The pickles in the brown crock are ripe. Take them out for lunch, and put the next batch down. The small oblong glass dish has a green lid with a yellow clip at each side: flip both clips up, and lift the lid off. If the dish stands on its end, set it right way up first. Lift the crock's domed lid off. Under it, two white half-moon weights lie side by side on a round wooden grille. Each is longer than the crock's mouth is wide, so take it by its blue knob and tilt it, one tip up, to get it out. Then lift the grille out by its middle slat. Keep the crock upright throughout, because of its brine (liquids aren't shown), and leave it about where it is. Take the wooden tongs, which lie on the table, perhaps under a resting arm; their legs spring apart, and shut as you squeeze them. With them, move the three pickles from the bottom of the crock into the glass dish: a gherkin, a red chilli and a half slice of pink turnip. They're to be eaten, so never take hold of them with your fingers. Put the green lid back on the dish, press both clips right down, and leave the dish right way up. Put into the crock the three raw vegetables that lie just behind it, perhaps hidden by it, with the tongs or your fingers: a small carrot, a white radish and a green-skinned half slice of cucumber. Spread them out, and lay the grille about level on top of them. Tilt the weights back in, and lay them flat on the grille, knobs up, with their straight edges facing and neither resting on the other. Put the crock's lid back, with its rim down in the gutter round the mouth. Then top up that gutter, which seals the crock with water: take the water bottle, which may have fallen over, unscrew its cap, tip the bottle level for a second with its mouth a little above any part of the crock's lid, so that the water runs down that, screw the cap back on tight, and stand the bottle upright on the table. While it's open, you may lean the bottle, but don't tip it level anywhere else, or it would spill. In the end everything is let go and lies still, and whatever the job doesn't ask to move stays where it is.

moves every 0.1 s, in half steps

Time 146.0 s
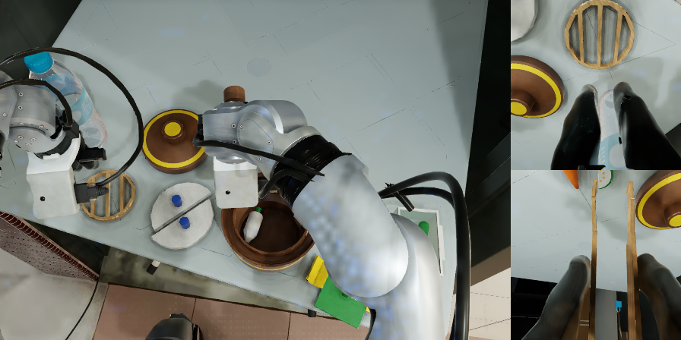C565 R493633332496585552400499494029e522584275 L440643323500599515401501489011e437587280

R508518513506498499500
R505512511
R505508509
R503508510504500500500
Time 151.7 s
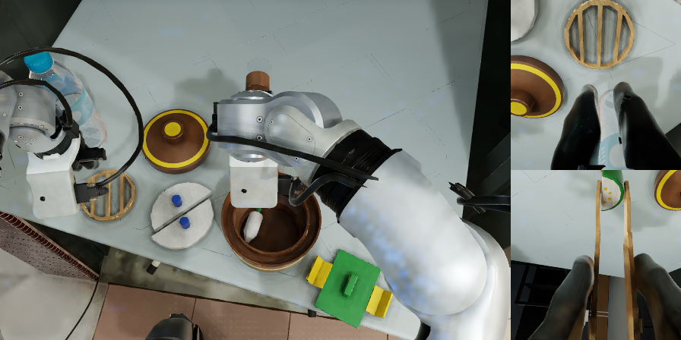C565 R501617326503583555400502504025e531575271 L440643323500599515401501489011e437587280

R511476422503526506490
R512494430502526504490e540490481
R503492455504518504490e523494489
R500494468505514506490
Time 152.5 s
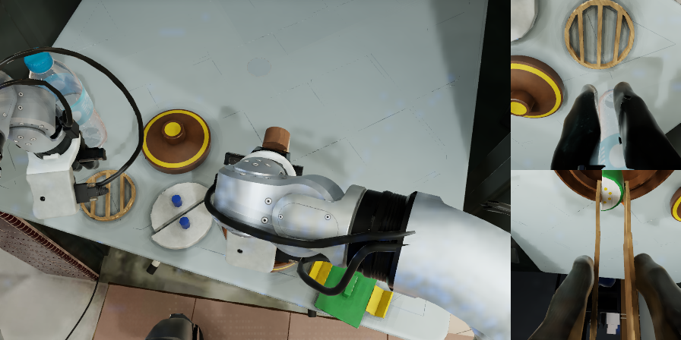C565 R506620310513584553402501522025e539572267 L440643323500599515401501489011e437587280

R503498488504508504490
R501498490504508504490e497484490
R503498490504508504490e497482490
R503498490504508504490
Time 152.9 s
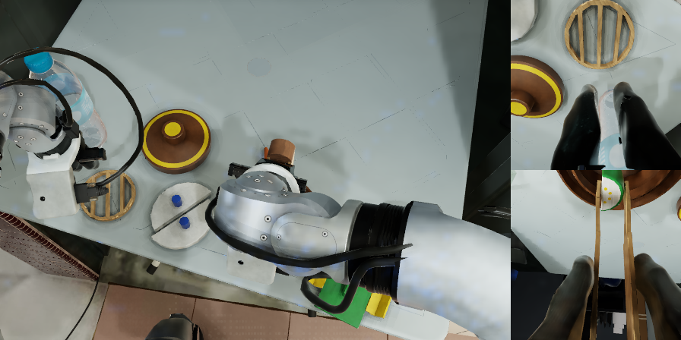C565 R507621307516583553403502526025e539570266 L440643323500599515401501489011e437587280

R501500492502508504490
R500492498505506506490
R498488502505504506490
R496488504504502504490
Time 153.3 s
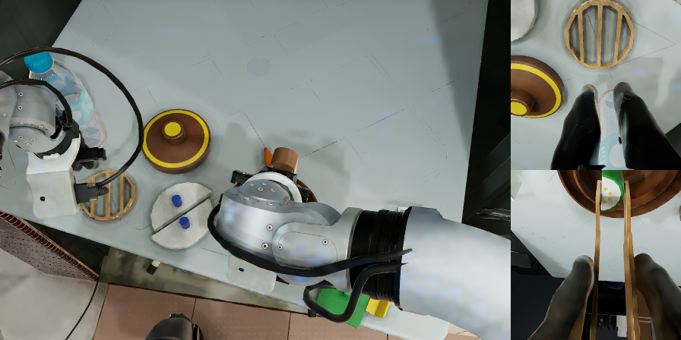C565 R508622305516584552404501528025e540570265 L440643323500599515401501489011e437587280

R494488505504502504490
R495488507506502503490
R495488507506502503490
R494490505
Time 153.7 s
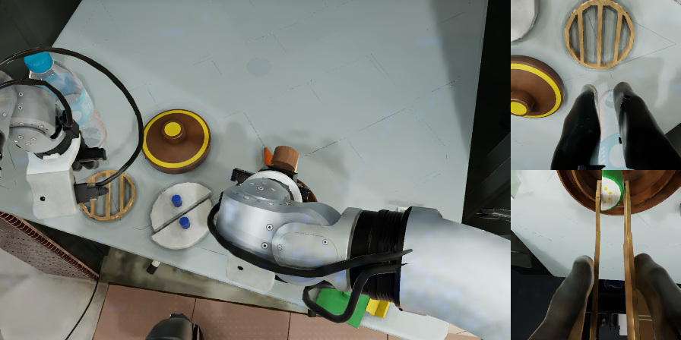C565 R508622306516584552404500529025e540570265 L440643323500599515401501489011e437587280

R494492503
R496494502
hold
hold
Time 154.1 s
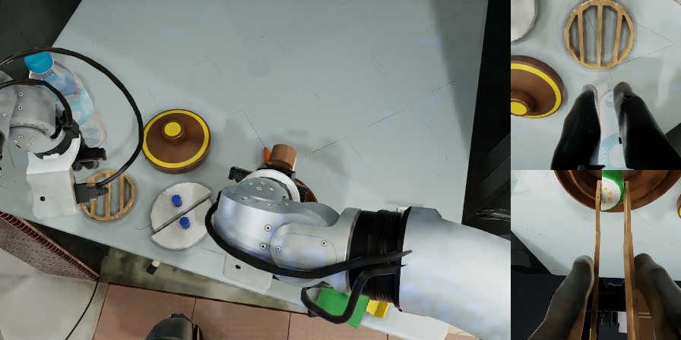C565 R507621306515583554404499529025e540570265 L440643323500599515401501489011e437587280

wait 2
R502528500
R506558497
R512580497
R516582496
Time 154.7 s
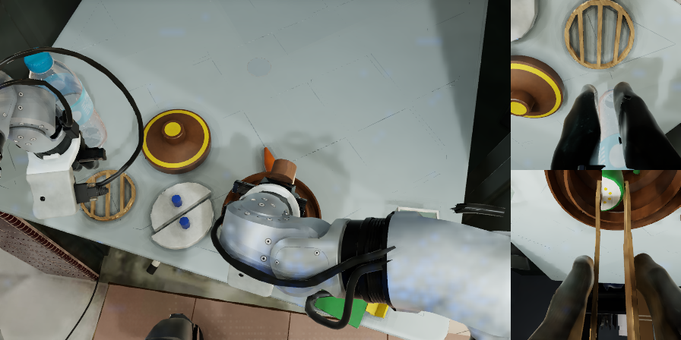C565 R508630306515583553404499529025e539574268 L440643323500599515401501489011e437587280

R512558499
R516550496
R518546496
R519548492
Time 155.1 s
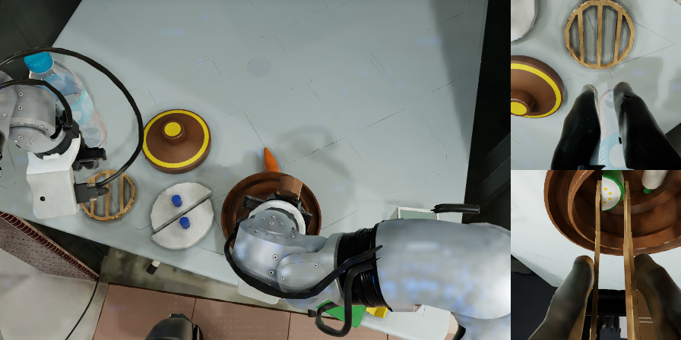C565 R510639305515583554404499529025e539579270 L440643323500599515401501489011e437587280

R513534494
R507530495
R504528496
R504526496
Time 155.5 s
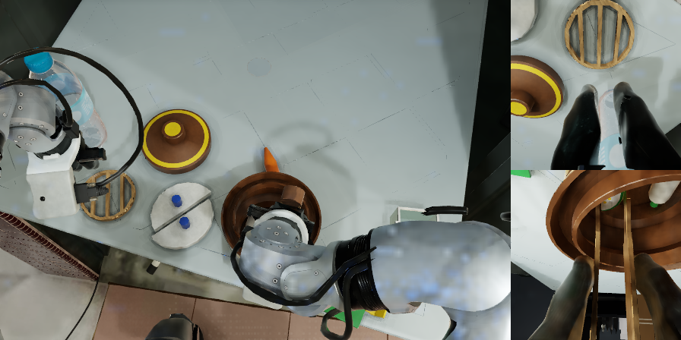C565 R511644305515583554404499528025e539582271 L440643323500599515401501489011e437587280

R504522498
R504520498
R502516498
R504514498
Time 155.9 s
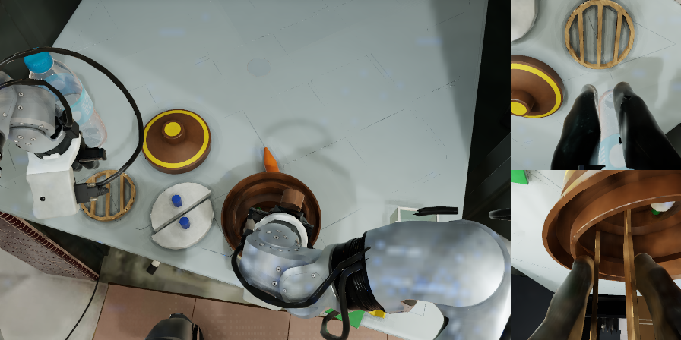C565 R511647305515583554404499529025e539584272 L440643323500599515401501489011e437587280

R504514498
R504510496
R502508496
R502508496
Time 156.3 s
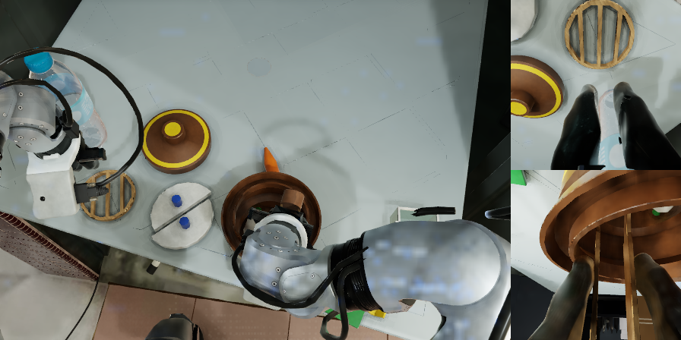C565 R511647305515582555404499529025e539584272 L440643323500599515401501489011e437587280

R502506496
R504506496496500498514
R504508498
R504506498
